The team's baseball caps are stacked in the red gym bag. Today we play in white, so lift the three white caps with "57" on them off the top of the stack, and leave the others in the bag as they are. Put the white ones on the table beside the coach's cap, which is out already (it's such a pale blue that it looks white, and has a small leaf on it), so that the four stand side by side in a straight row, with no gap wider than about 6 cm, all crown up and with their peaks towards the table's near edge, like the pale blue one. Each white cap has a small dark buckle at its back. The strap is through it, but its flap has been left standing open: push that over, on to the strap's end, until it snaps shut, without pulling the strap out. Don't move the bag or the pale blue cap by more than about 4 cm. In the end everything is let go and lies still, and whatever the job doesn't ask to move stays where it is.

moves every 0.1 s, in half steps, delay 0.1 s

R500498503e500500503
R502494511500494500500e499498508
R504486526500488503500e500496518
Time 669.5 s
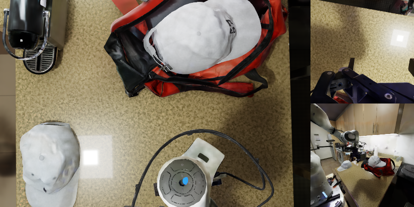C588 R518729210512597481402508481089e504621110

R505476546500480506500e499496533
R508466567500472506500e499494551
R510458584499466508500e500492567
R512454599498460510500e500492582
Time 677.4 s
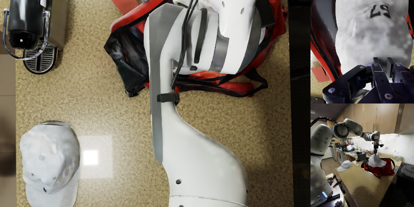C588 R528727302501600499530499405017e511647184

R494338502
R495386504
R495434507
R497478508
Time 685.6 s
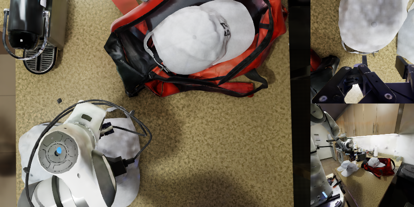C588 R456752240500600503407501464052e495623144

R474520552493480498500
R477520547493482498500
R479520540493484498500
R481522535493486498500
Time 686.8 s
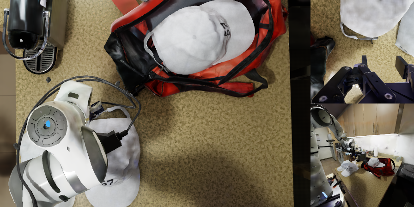C588 R451751249499600502413500451052e494626154

R492522515495494497500
R492522515494496500500
R495520512
R501514510
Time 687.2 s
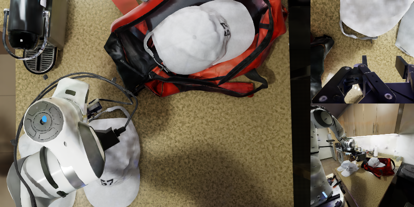C588 R450753250500600501414500449052e494627156

R504506505
hold
R502494496
R500492494
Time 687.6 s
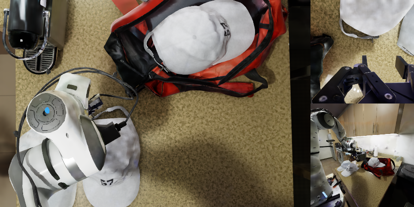C588 R450755252500600499414499449052e493628159

R502492493
R503492495
R505492493
R505492493
R505494493
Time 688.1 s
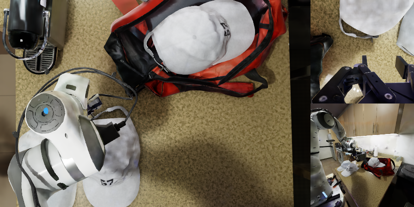C588 R450755252500600499414499449052e493628159

R505498493
R502500493
R502502493
R500504494
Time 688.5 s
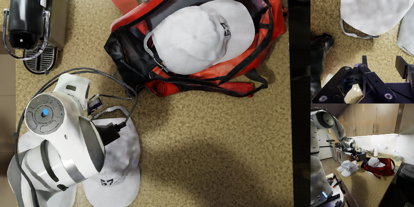C588 R450754251500600499414500449052e493628158

hold
hold
hold
R497500503
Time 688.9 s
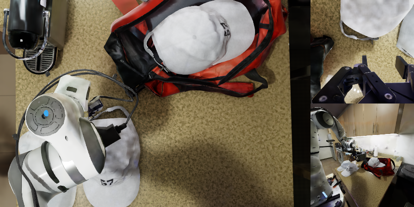C588 R450754250500600499414500449052e493628158

R498500504
R498500504
R497500503
R497500503
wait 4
R495530504500494500500
R491558505500486500500
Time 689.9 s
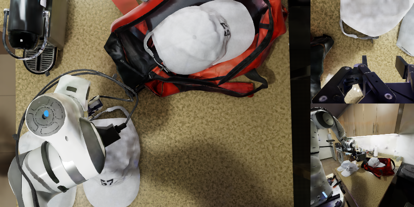C588 R450754251500600500414500449052e493628158

R488584508500480500500
R486606512499474498500
R486616517500470497500
R486618520499470496500
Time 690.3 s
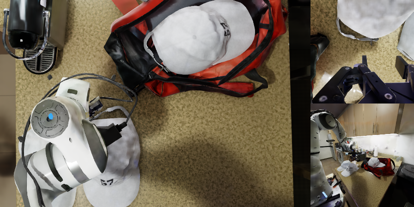C588 R449763250499600500417499444052e493630162

R489616520500470497500
R490610522499470498500
R491582523499476498500
R494568524500482497500
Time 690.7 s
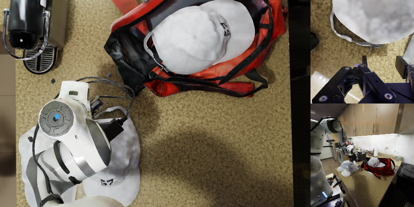C588 R448778250499600500424499435052e492636171

R494558524500488497500
R494550521502490496500
R493548519500492497500
R493544517500492497500
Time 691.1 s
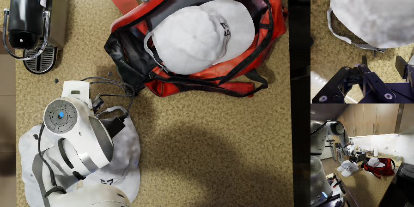C588 R448784250499600500426499432052e491639176

R493538514500492497500
R495532510500492497500
R498524507502492496500
R500520506502494496500
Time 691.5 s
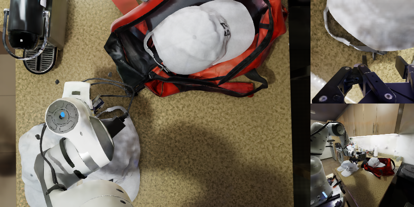C588 R448787250498600500427499432052e490641177

R500518503502494496500
R500518503500494497477
R500518503500494497477
R500518503500494497479
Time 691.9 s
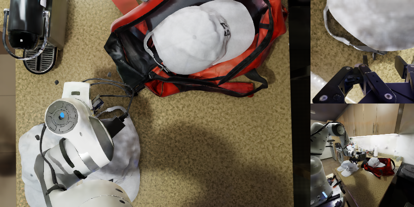C588 R448787250499600500427499432042e490641177

R500518503500494497495
R500518503500494497500
R500518503
R498514504
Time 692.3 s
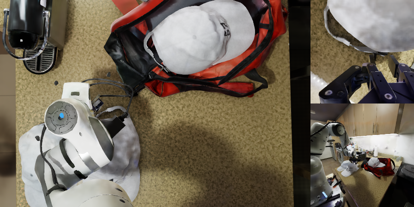C588 R448788250499600500428499430029e490641178

R498508507
R498502507
R497498508
R498496507
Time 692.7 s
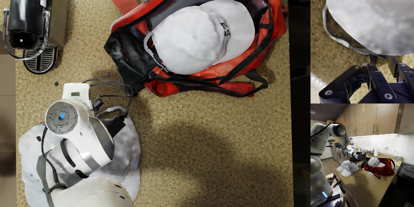C588 R448790250500600500429500430029e490642179

R499496498499488498500
R498496491499474498500
R501498486499462498500
R501498483497454500500
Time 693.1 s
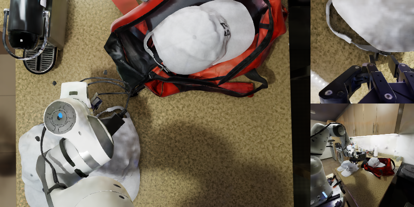C588 R448789251500600501434501425029e490642179

R504498483497466500500
R507498483496478501500
R511498485496488501500
R512498484496492501500
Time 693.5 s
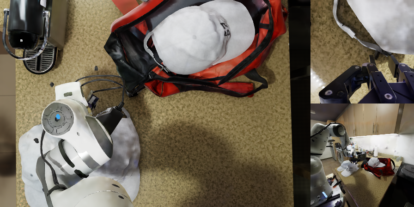C588 R447789251501600502445502416029e489642179

R514498485496494501500
R512498484496496501500
R512498484496496501481
R510498484496496501481
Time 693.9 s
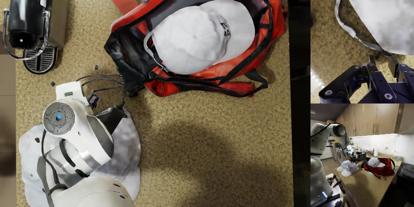C588 R448789251501600502446502416028e490642179

R510498484496496501483
R508498482496496501500
R508498482496496501500
R510498484
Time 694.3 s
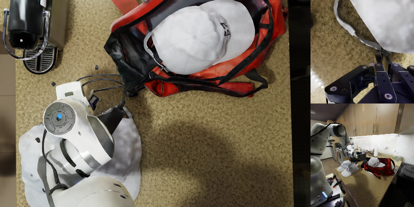C588 R448790251501600502447502415010e490642179

R507496486
R505494490
R502494493
R502494496
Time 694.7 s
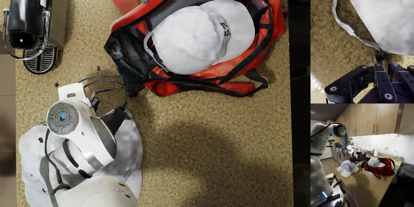C588 R449790249500600500448500415010e492642179

R500492497
R502492499
R502492499
R500494500
hold
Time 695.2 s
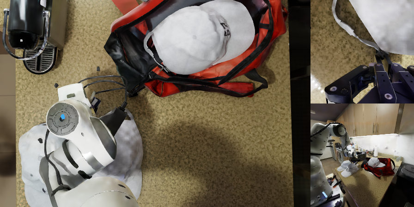C588 R449789249501600500448500415010e492642179

hold
hold
hold
hold
R499502498500492500517
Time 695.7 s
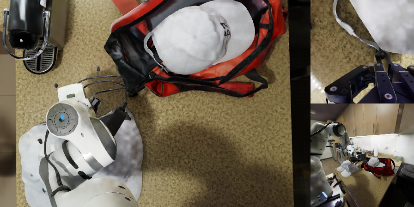C588 R449789249501600500448500415010e492641178

R500502497500482500517
R503502495500484500516
R505502496500488500500
R507500496500494500500
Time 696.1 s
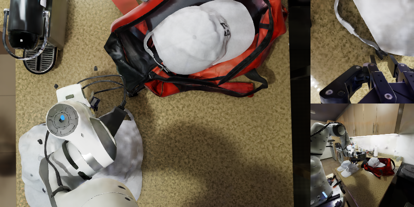C588 R449789248501600500453500412027e492641178

R510498499
R511498498
R513498499
R513498499
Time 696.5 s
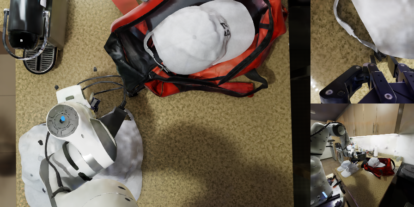C588 R450789247501600499454500411027e492641178

R514498501
R513498502
R511498504
R508500503501498502483
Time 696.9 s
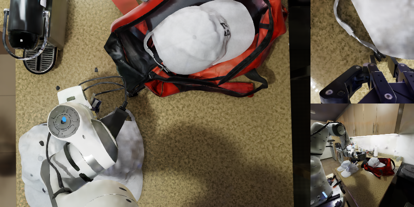C588 R451789247501600499454500411027e492641178

R508500503501498502483
R505500503501498502485
hold
hold
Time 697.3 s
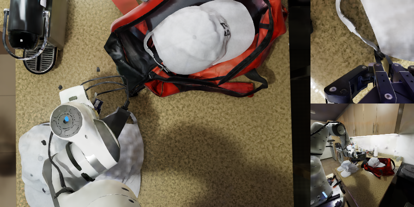C588 R452789247501600499455500411012e493641178

R496500501
R496502501
R496502501
hold
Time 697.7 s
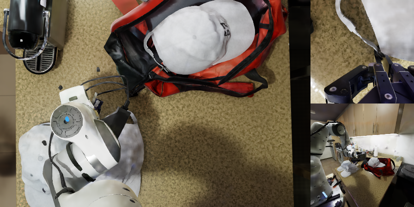C588 R452789247501600499455500411012e493641178

hold
hold
hold
hold
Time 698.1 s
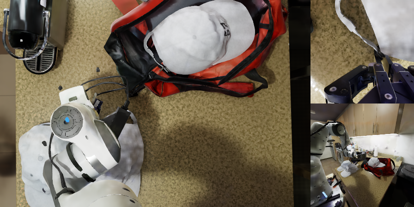C588 R452789247501600500455500411012e493641178

hold
R500500503500502500512
R498500504500502500512
R495492507500502500511
R494484508
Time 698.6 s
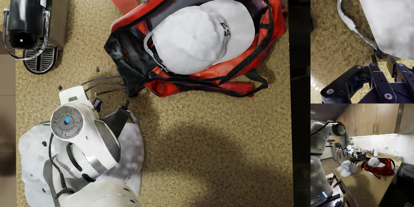C588 R451789248500600500455500411023e493640178

R491456508
R488426510
R494384508
R500352503
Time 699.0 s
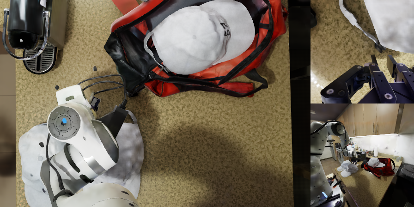C588 R450785249500600502456501410023e493638175

R511334504496496498500
R520326504496488498500
R528350508494484500537
R530376511494482500537
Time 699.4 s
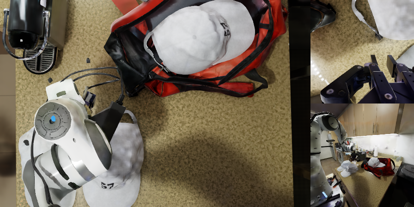C588 R451763251501600503458503409024e495630163

R534400515493482501535
R534416521491480502522
R539426527491480505509
R542428533491480505500
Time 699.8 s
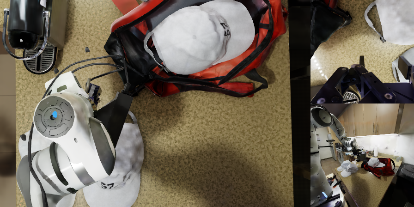C588 R458748254502600503468504405060e496626155

R548434537493482504500
R553436539493482504500
R555442542493480504500
R556448544493480504500
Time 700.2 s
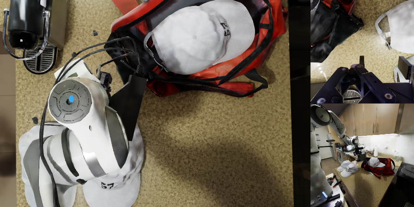C588 R467740260503600503477504403060e498625154

R559452547492480507500
R559456547492480507500
R559460549492480507500
R557464554492480507500
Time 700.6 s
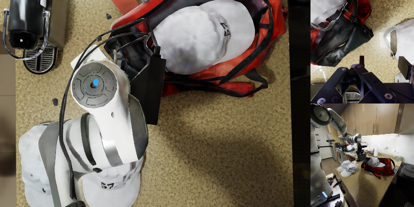C588 R479733266503600504488504401060e501625154

R554468556491480508500
R554472559490480506500
R555472561490480506500
R557474562491480508500
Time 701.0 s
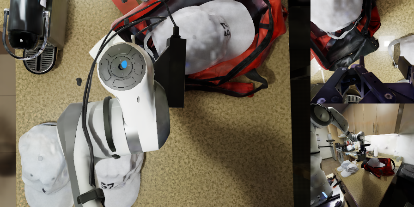C588 R489728273503600504497504400060e503626156

R558472564492478507500
R561472564492478507500
R562472562491478505500
R562472562491478505500
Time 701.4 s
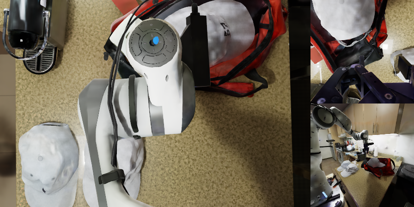C588 R500723280502600503508503400060e506629161

R562472562493478504500
R564472564493478504500
R561476561494480502500
R556480555493482501500
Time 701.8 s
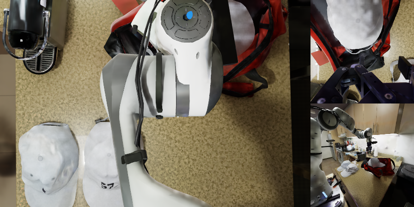C588 R510718287501600503518503402060e509632167

R548484549493484501500
R529492536491488502500
R522492531493490504500
R518494527494490502500
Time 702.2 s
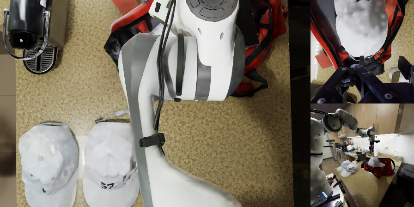C588 R517715293501600503524502403060e512636172

R518494524494490502500
R518494521493492501500
R517496517493492501500
R516496518493492501500
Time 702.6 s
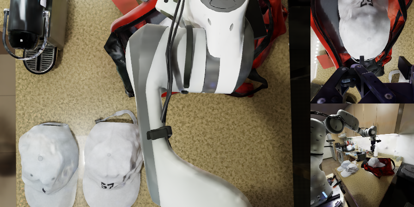C588 R520714295501600503527503404060e513638174

R516498518493492501500
R514498517494492502500
R509500513494494502500
R505502509494496502500
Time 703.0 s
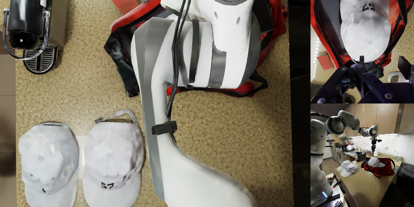C588 R523713297501600503529502404060e514639176

R501504507493496501500
R498504504493496501500
R498504504493496501500
R497504505493496501500
